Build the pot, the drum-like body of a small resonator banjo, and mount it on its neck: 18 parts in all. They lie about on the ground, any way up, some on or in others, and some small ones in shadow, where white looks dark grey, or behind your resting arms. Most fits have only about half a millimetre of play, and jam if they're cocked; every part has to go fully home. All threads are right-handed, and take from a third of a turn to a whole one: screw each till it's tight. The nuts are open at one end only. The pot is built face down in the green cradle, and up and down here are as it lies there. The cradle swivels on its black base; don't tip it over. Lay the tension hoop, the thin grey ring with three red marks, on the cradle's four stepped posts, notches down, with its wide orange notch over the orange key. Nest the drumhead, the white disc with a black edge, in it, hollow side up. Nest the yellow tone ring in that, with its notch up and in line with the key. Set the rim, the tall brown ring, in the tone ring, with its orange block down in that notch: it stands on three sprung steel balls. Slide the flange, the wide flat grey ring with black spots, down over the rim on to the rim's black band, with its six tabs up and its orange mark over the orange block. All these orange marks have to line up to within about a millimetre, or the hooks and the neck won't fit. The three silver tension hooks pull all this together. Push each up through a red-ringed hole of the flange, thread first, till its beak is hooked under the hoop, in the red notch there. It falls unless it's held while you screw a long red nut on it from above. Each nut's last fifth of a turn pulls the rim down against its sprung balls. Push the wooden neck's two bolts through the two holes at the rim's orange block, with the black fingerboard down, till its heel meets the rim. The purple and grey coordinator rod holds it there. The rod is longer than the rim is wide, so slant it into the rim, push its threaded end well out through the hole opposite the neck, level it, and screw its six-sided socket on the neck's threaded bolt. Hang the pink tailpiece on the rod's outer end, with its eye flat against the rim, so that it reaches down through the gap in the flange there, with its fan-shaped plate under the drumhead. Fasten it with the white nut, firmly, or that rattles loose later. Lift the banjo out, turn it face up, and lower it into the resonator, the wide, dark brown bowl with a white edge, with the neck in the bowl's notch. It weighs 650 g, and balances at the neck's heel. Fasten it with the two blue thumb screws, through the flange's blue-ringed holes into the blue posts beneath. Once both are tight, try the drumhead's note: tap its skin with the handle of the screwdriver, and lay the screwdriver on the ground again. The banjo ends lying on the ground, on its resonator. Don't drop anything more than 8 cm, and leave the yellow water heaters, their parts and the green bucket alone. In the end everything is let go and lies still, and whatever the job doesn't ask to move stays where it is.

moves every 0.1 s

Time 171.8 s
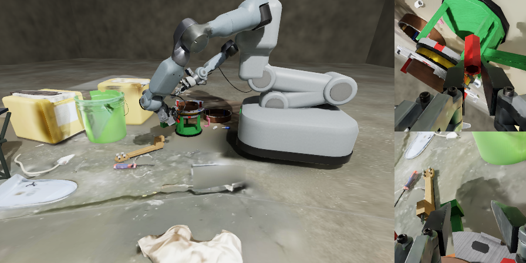C524 R456587595431545443453532582046e570510687 L469607546529554579417555493016e500495462

R541473524481491512507 L521464529513484475490
R548477512481491512500 L523463530513484475490
R554484496482490510500 L523464530513484475490
R554486489482491510500 L524463531514485474490
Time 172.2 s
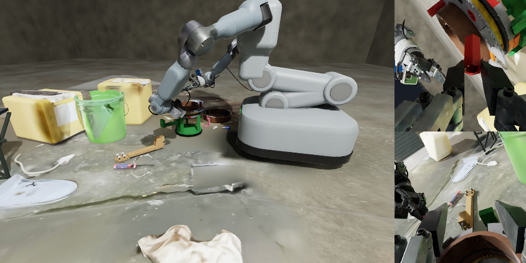C524 R475575598436515425436543563050e583507691 L477591558523528593444582489016e505498457

R554487485482491510500e523517493 L525464531514485474490
R555489485483491509500e523522490 L524464530513485475490
R546489488485493508500 L525463530513485474490
R538491490487494507500 L525462531514485474490e522512483
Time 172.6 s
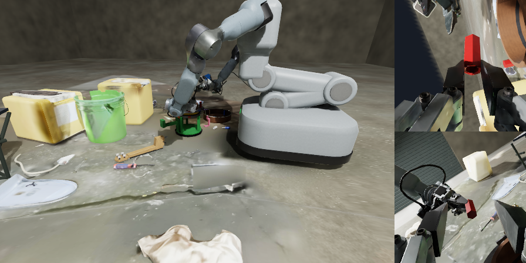C524 R496569592445488417423547544050e590514688 L484577570505504600479598498016e511501451

R520496495493497504500 L524467527512487477490e521512486
R505502499e510509494 L521470523511489481490
Re509506496 L512482513506494490490
L507494505502499497490
